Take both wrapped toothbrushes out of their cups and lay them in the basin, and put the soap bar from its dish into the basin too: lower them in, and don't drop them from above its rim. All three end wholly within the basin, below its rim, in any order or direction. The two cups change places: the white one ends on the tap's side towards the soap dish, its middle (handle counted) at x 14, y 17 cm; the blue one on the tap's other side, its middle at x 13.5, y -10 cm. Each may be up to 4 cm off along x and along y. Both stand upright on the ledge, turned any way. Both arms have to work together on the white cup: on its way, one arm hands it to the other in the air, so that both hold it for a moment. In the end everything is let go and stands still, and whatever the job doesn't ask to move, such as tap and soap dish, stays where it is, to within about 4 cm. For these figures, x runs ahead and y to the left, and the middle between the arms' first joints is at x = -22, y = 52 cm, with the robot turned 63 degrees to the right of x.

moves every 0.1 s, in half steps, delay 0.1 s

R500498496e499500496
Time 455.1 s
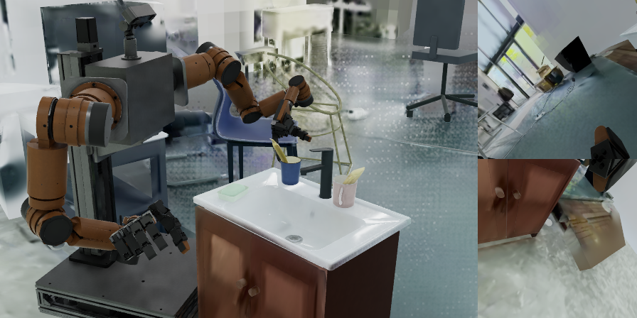C520 R453683565574562473534501594150e365675592 L567681806588536468466498406151e511666870

R503494486496496500500e496496484
R505488473489492498500e491492469
R507482461484490497500e488488455
R511476449480486497500e487482441
R515470441477482496500e482474428
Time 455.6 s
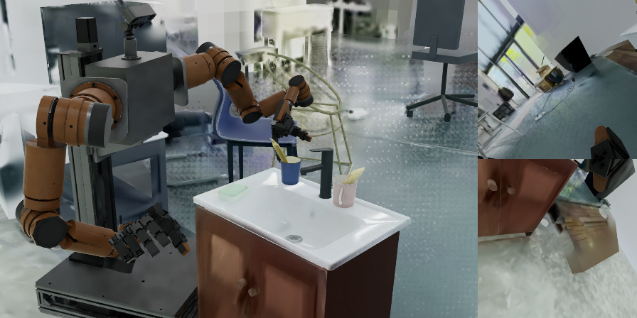C520 R456678555579556474524512596150e362670580 L567681806588536468466498406151e511666870

R517464436474478499500e480464418
R520456433470474500500e479452408
R523448434470470500500e481440402
R527444441470468505500e485428401
R531440446469464507500e489414400
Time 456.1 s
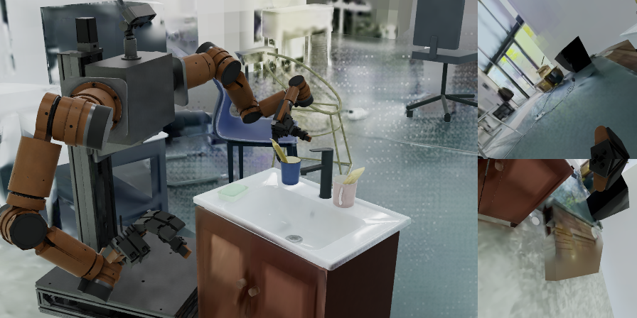C520 R462666540584551481499535594150e359657559 L567681806588536468466498406151e511666870

R534438453470460511500e494400402
R537438463471460515500e501390410
R542436474472458517500e511380415
R543440484473458520500e522374426
R547444495475456524500e532366437
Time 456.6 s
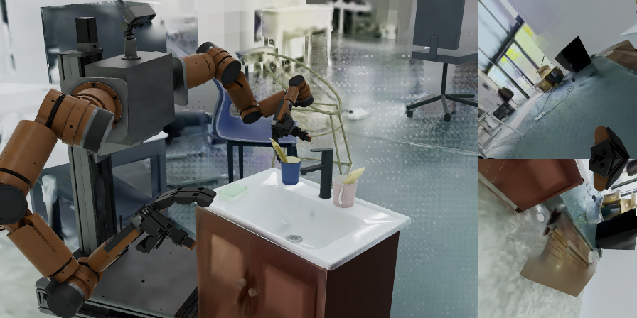C520 R473650532580560502458553574150e361628536 L567681806588536468466498406151e511666870

R550448507476458528500e543362448
R549454516477462530500e551364464
R550460526480462533500e560366478
R549466535483464534500e567372490
R547474542482468532500e572384504
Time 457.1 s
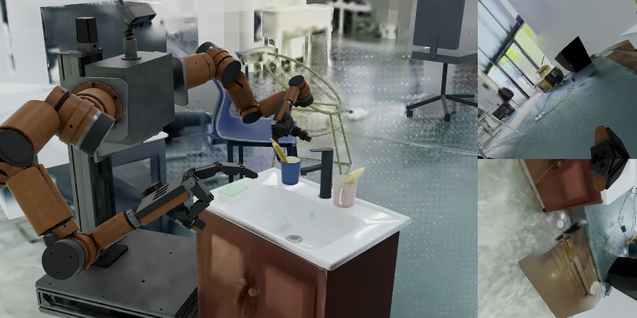C520 R486639538555582516421545541150e374593527 L567681806588536468466498406151e511666870

R545482547484470531500e576394515
R543486553486472533500e577402523
R538490552486478531500e572412529
R536490553486482526500e587410539
R527510556489482529500e576434538
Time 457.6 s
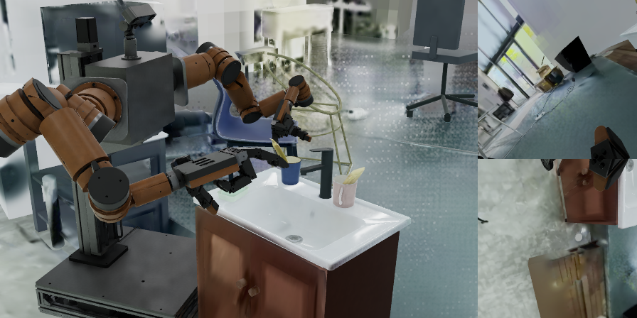C520 R497636553521597514403519515150e394567533 L567681806588536468466498406151e511666870

R525504551492484524500e560450536
R520506542492488518500e548462531
R515506535492492514500e538470529
R510504526495494510500e527478522
R506502515498496507500e515488512
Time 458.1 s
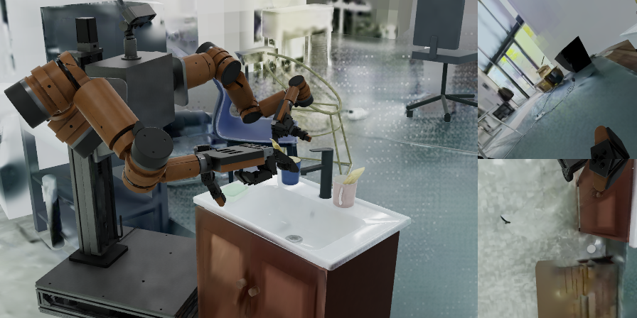C520 R501637562506599510400505506150e405558540 L567681806588536468466498406151e511666870

R502502506e506496504
hold
hold
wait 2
R505502524497498499460
R509506548497498497460
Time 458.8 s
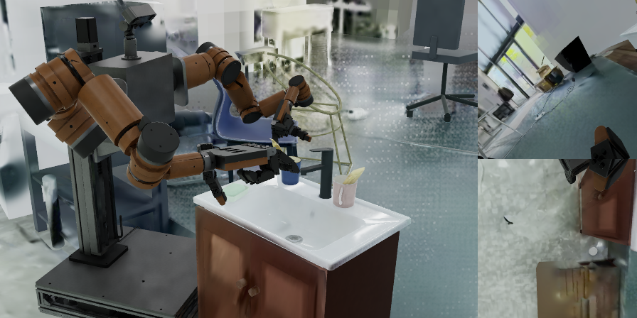C520 R502638565505599509400504504112e408557541 L567681806588536468466498406151e511666870

R513506576497492491483
R516508596493488486484
R519508604491486482500
R520506608491484480500
R520506608491484480500
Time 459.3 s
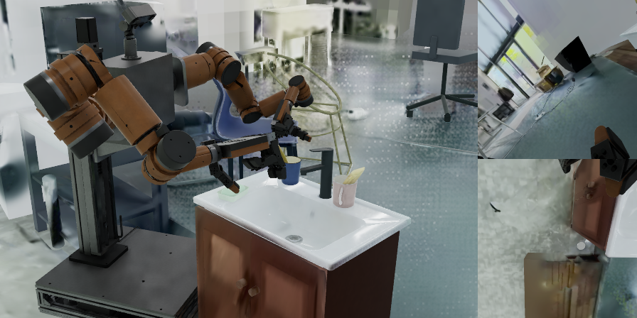C520 R508639592522597501403522491094e419556547 L567681806588536468466498406151e511666870

R520504606490484478500
R520502608489486476500
R521500609489486476500
R521500609490488478500
R522500611490488478500
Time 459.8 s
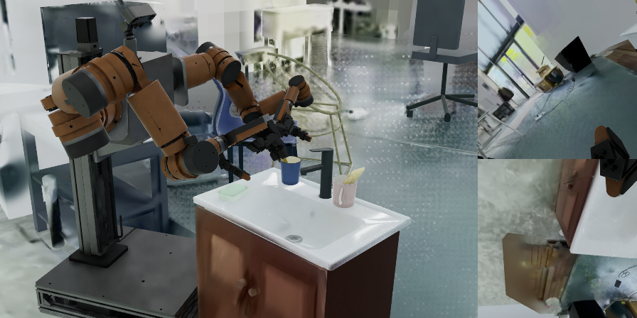C520 R515639621545589494413543476094e436559558 L567681806588536468466498406151e511666870

R521500614489488476500
R520500612489490476500
R519502615488492479500
R518502619486492480500
R517502622487492481500
